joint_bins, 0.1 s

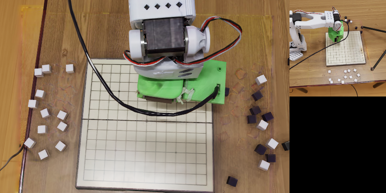R joints -5 3 9 78 -9, 202 17 49, -3 0 -100, -99 12 3, 9. Camera 297 14 417, -24 -5 -97, -3 100 -4

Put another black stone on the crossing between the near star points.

131 129 132 124 131 0
